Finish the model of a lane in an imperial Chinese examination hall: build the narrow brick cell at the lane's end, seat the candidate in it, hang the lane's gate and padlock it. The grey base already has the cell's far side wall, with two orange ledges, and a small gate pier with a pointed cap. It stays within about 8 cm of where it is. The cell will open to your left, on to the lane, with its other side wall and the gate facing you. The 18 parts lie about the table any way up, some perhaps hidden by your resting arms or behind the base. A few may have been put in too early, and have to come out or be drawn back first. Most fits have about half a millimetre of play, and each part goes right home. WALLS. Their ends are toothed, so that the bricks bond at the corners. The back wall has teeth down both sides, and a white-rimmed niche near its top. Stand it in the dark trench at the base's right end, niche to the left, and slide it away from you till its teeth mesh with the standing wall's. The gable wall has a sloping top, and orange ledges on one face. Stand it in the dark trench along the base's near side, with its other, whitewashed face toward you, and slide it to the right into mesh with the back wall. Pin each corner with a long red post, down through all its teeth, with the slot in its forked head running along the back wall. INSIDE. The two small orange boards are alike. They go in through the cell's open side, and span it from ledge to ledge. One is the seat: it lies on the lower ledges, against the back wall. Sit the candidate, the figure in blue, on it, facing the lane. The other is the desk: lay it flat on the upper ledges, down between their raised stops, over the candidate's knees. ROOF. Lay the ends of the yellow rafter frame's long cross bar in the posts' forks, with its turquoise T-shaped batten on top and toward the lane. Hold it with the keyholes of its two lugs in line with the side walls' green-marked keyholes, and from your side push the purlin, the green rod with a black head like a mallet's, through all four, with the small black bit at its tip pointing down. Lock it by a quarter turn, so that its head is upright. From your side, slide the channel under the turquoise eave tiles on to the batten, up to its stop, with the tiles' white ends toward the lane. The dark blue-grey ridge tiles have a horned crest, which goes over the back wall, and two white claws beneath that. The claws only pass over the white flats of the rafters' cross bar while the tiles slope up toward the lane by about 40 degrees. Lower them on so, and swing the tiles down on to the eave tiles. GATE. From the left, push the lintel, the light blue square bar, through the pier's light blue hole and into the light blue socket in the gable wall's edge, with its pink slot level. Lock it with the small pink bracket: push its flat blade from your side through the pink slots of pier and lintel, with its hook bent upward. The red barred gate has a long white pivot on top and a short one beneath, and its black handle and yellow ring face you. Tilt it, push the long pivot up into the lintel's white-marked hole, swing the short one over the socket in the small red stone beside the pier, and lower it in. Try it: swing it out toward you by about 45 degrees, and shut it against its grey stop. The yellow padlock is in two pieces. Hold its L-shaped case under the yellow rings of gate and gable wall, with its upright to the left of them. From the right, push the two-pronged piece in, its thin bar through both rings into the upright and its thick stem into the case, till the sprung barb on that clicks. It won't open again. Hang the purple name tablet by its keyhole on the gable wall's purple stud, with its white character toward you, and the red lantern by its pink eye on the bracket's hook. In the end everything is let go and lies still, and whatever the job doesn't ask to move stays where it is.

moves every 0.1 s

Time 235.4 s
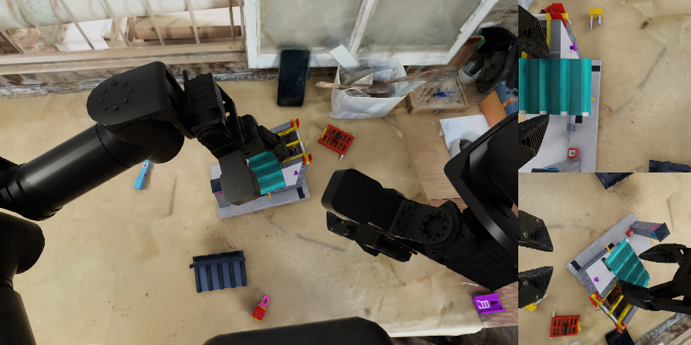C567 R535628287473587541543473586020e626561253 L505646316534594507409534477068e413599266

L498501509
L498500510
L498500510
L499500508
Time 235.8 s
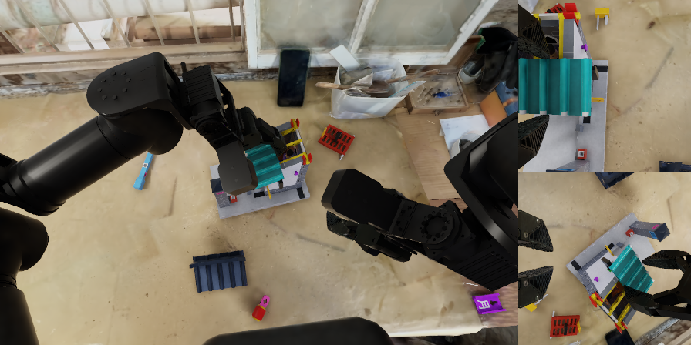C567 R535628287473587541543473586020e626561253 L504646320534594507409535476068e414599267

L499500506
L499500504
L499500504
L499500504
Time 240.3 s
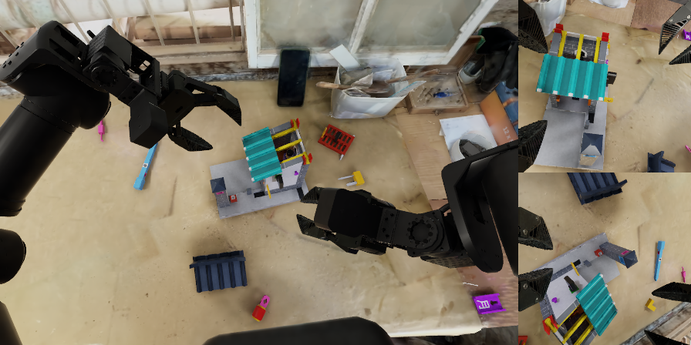C567 R520635288449578537525472593024e628572253 L486630326563577496427558465079e406599261

R465531483506485503500 L474493513497494483500
R455534472504484503500 L484495508499496489500
R448535466503484503500e470531543 L489498506500497493500
R446535463502484504500e463539545 L496498501500499496500
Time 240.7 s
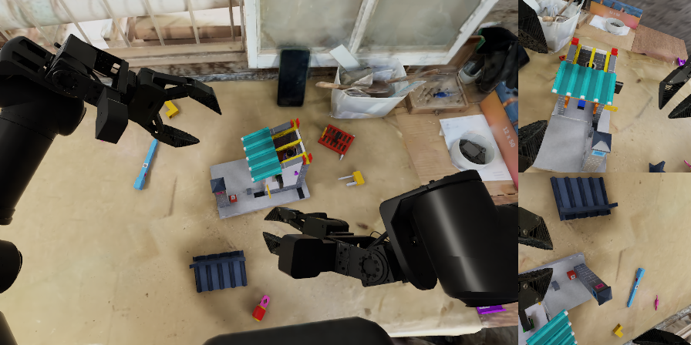C567 R503646281438571533508464593024e620580265 L480628329574567498438568461079e404602258

R443534461501483505500 L498501500
R451534464500485505500
R457533469500487504500
R469530476499490502500
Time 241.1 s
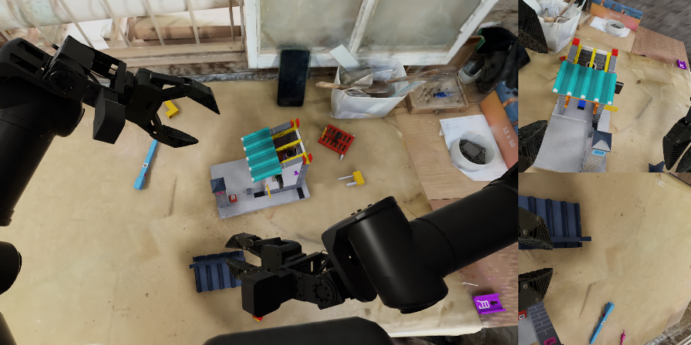C567 R484658270428566523493461592024e607594276 L479628329575566498438568461079e403602258

R476527481499492501500e481529507
R486519488500495501500e490522502
R492514490499497501500
R496507495
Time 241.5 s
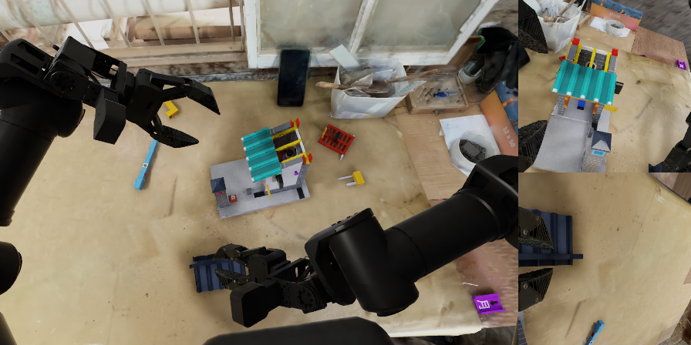C567 R479664266426565518488460591024e603601277 L479628329575566498439568461079e403602258

R499503498
hold
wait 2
R495504500
R491508501
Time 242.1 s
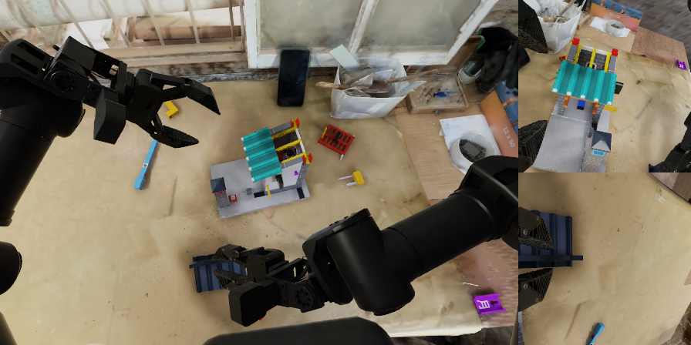C567 R478666266426565518487460591024e601602278 L479628329575566498439568461079e403602258

R487510501
R486511501
R487510501
R490509501
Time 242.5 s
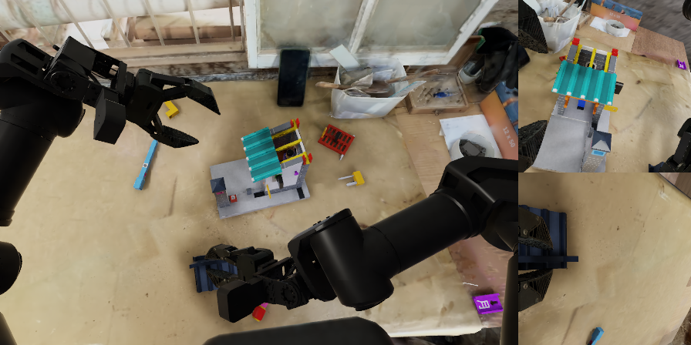C567 R473670267426565518487461591024e597605279 L479628329575566498439568461079e403602258

R492506501
R494505500
R496502500500499500476
R498501500500499500476
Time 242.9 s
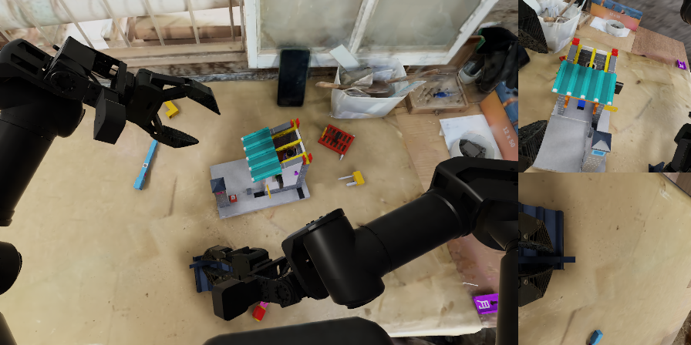C567 R471671267426565517487461591013e595606280 L479628329575566498439568461079e403602258

R500500500500500500484
R500500500500500500493
R500500500500500500493
R500500500500500500493
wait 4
R500494500
R500488500
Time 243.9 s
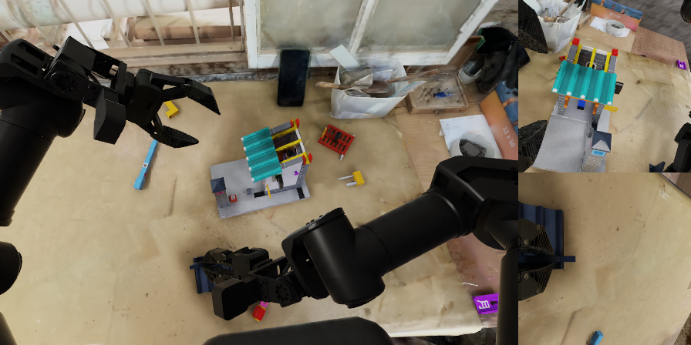C567 R471671267426566517486462591008e595605280 L479628329575566498439568461079e403602258

R499478502499500500493
R500473504498501499493
R501462513493502498493
R502454519489503496493
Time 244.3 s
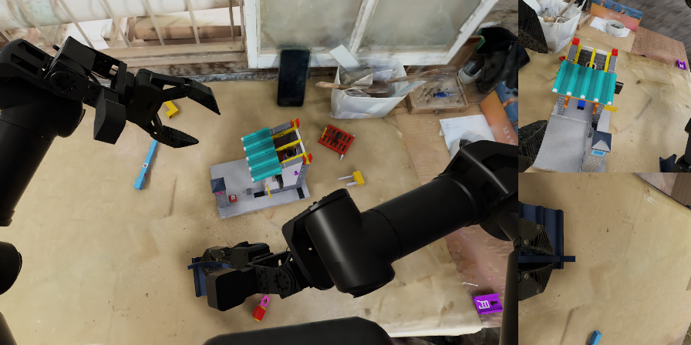C567 R473660267430570510486472595008e595598282 L479628329575566498439568461079e403602258

R506442533487506495493e503468504
R509436536484507494493e501466503
R512432540484509496493
R515434542485510496493
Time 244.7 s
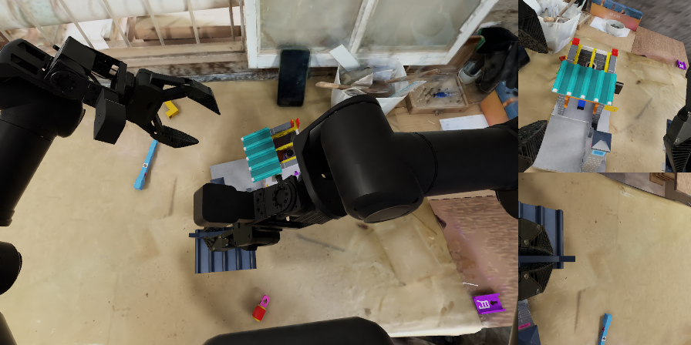C567 R478638278438578497493499600008e595584283 L479628329575566498439568461079e403602258

R522437541485511495493
R524439541486513495493
R528441539487514496493e498461493
R531443537487515496493
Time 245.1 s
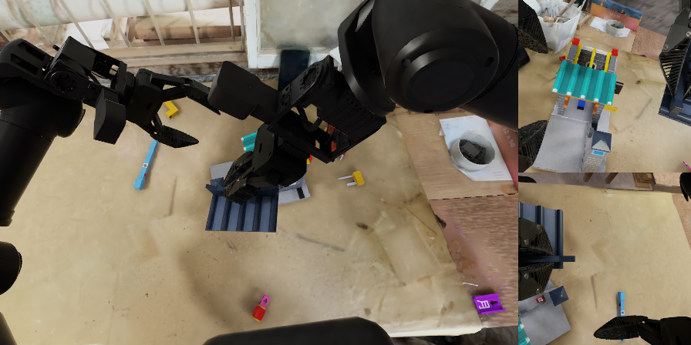C567 R489615292443581489511522597008e595568280 L479628329575566498439568461079e403602258

R535447537487519496493
R537450538489521496493
R540459538491526497493
R539466536493529499493e515456469
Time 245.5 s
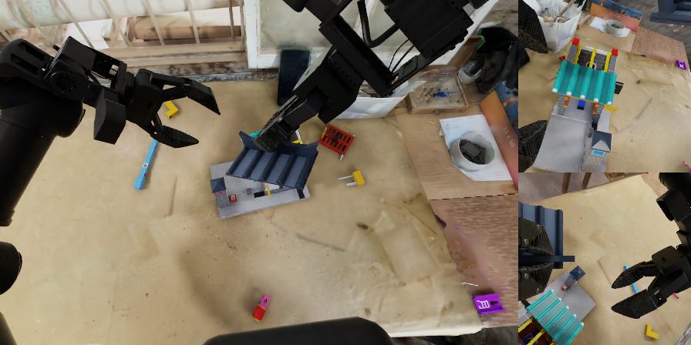C567 R503598305444582491541537583008e597554274 L479628329575566498439568461079e403602258

R538484537497533501493e531467462
R535495536501536503493
R531515530502534506493
R526526528503531509493
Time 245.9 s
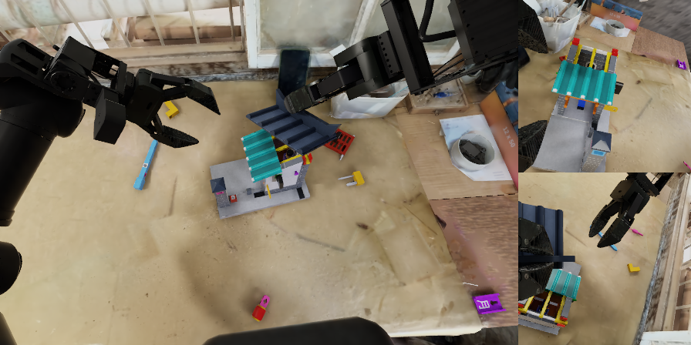C567 R514599321440577521573541555008e613550260 L479628329575566498439568461079e403602258

R523538524503527511493
R522544525504525513493
R521550522503522513493
R520552518502519513493
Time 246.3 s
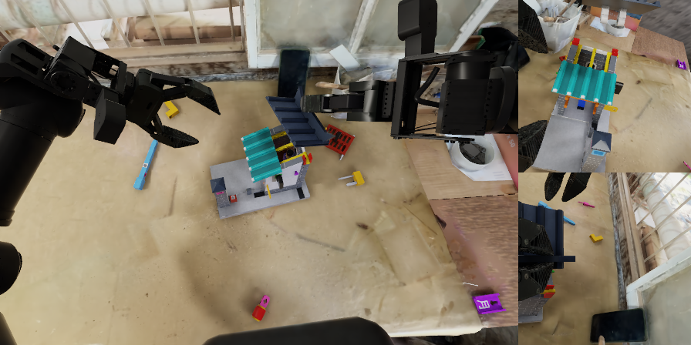C567 R523614334440564548580552531008e628565252 L479628329575566498439568461079e403602258

R515545511501514512493e518539486
R511539506500511510493e512532490
R505527503500507506493
R502519500499504504493
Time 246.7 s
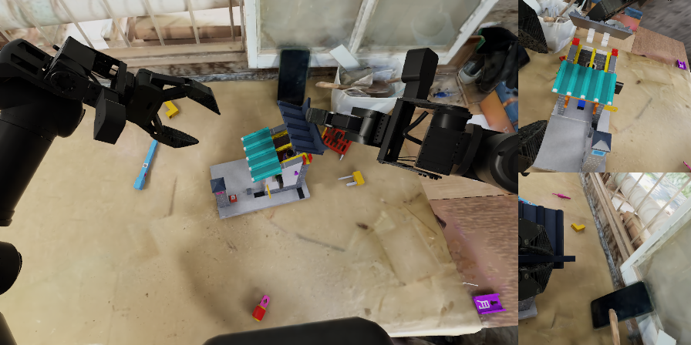C567 R527627337440556558577561521008e633576248 L479628329575566498439568461079e403602258

R500508500
R501503499
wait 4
R500500500
R500502501500499501493
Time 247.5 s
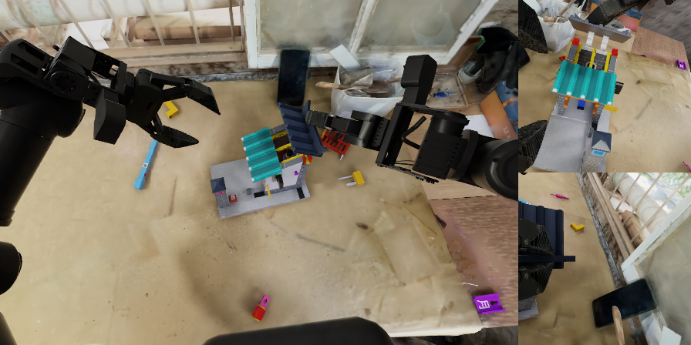C567 R527629337440555558576562520008e633577248 L479628329575566498439568461079e403602258

R500503500
R502505501
R501505500
R501505501
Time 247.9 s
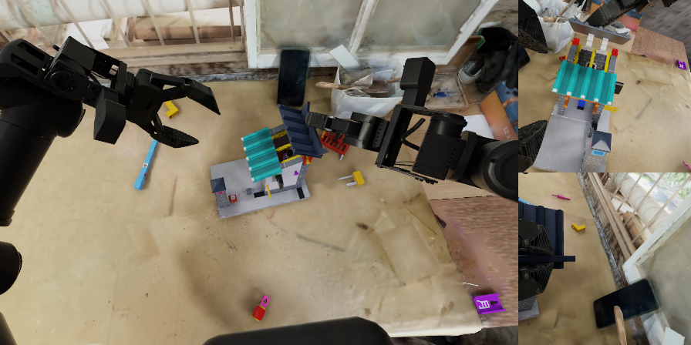C567 R527630337439555557575562520008e633577248 L479628329575566498439568461079e403602258

R501504501
R501504501
R500504501
R500505501
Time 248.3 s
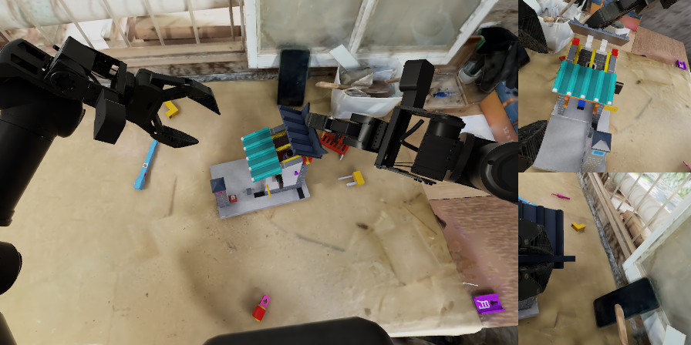C567 R527631338439555558575563520008e633578248 L479628329575566498439568461079e403602258

R500505500
R500505499
R499505499
R499504500
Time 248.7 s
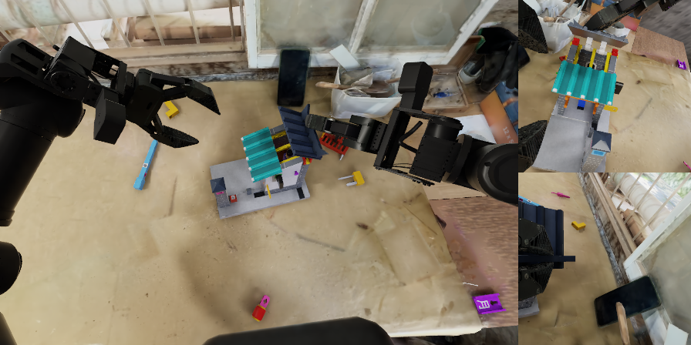C567 R527632338439555558575562520008e633578248 L479628329575566498439568461079e403602258

R499505499
R499504499
R499503499
hold
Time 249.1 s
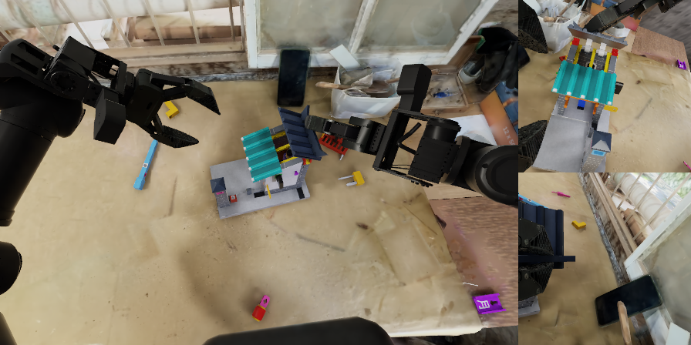C567 R527633338439555558575563520008e633578248 L479628329575566498439568461079e403602258

R499502499
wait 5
R499501499500500496493
R499500499501500493493
R497499498502499490493
R497499498502499488493
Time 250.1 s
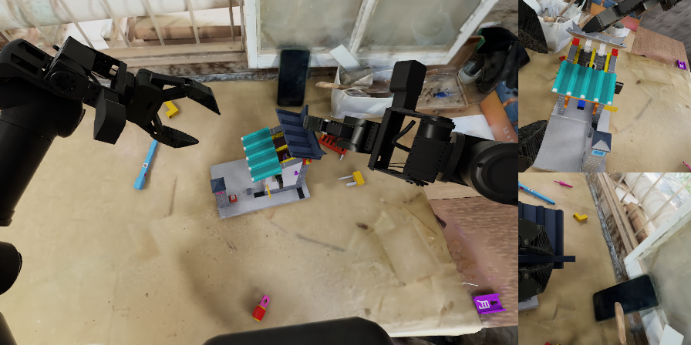C567 R527633338445559559581554521008e631576251 L479628329575566498439568461079e403602258

R496499498503500487493
R496499498504500486493
R495499497504499483493
R494498497504499480493
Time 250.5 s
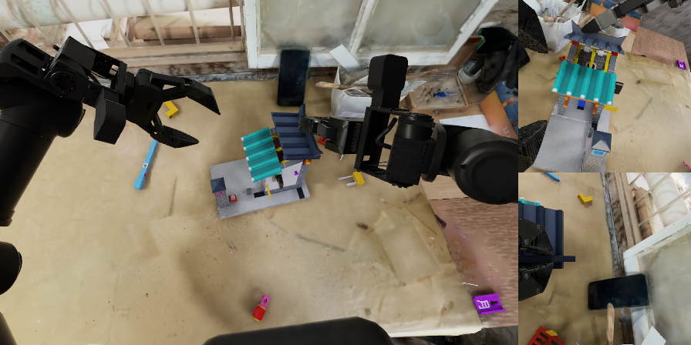C567 R525632337459566563591534523008e626571257 L479628329575566498439568461079e403602258

R493498497504499479493
R493499497504499479493e475488525
R493499497505499479493e474490525
R493500498505499481493
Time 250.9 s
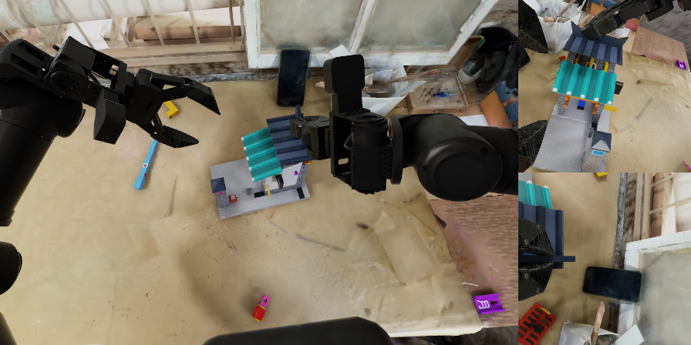C567 R523632336480570568597504525008e616565266 L479628329575566498439568461079e403602258

R493500498504499482493
R494500499504500482493
R494501499503500484493
R495501499503499487493
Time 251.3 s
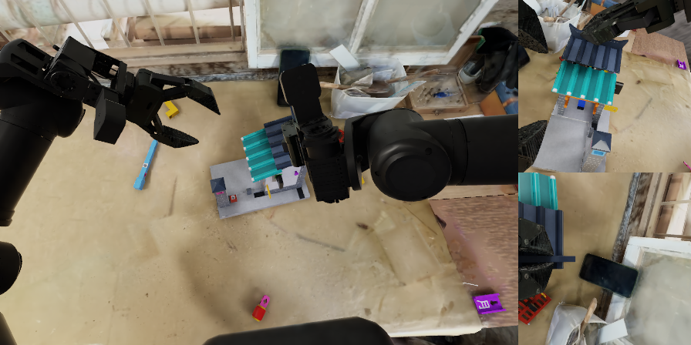C567 R521632336496569572595480525008e604560273 L479628329575566498439568461079e403602258

R496501499502499490493
R497501499502500491493
R498500499501500493493
R498500499501500494493
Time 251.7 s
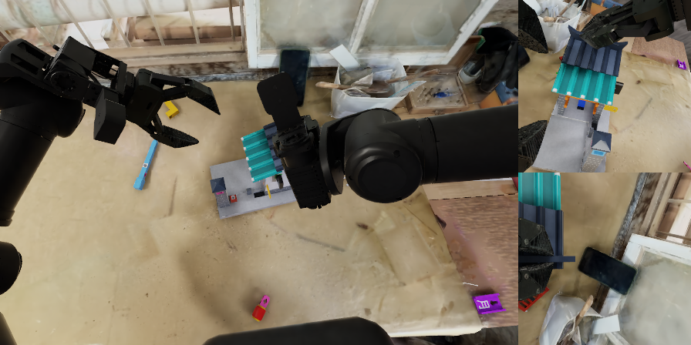C567 R520632336504567574592468524008e597557276 L479628329575566498439568461079e403602258

R499500500500500497493e488489500
R499500500e493490499
hold
hold
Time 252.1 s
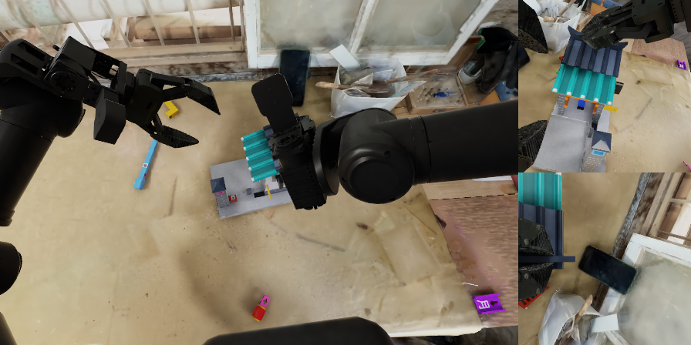C567 R520632336505567574591466524008e595555276 L479628329575566498439568461079e403602258

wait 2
R499500500500500500514
R499500500500500500512
R500500500500500500510
R501498501
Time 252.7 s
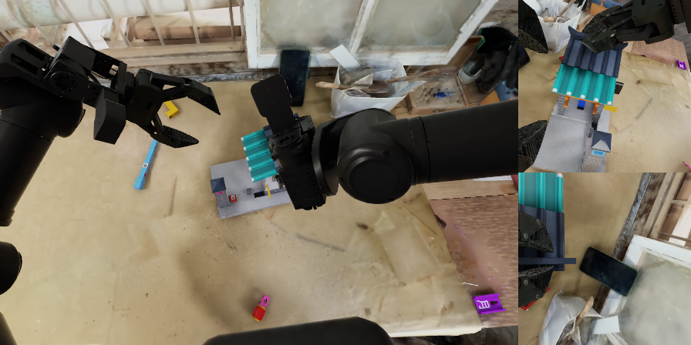C567 R520633335505567574591466525018e594554276 L479628329575566498439568461079e403602258

R501498501
R501499501
hold
R501497498
R500494496
R499492492
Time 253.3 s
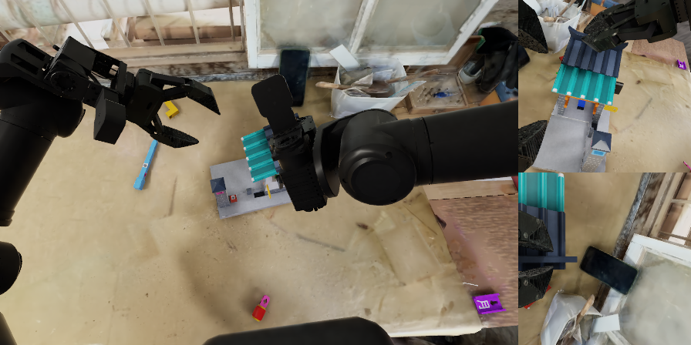C567 R520631334505567574591466524019e595553275 L479628329575566498439568461079e403602258

R498490491e496484493
R498488488e495480491
R498485487
R498488489
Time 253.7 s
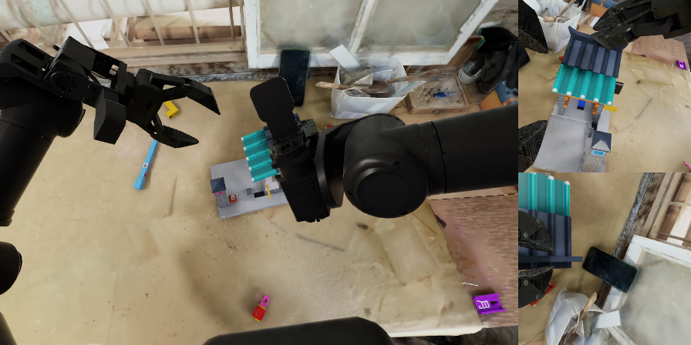C567 R520627329505567574591466524019e594548273 L479628329575566498439568461079e403602258

R498492492
R499496497e495489495
R499498499e495490496
R500498500
